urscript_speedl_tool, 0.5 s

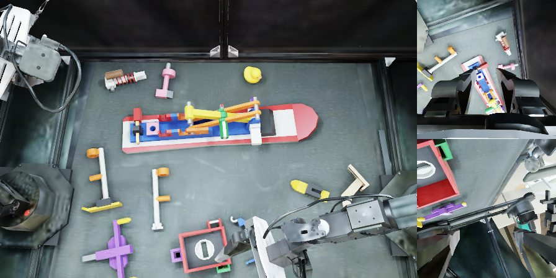R 3 702 -18, -74 57 -35, 17 -35 -92, 60. L -341 557 350, 14 96 23, 31 -26 91, 29. Camera 849, -4 94 35, 100 4 0

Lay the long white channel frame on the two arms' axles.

speedl(in_tool([0.093, 0.083, -0.018, 0.10, 0.10, -0.01]), a=5) # right
rq_move(2) # right
speedl(in_tool([0.001, -0.001, 0.001, 0.00, 0.00, 0.00]), a=5) # left
rq_move(132) # left
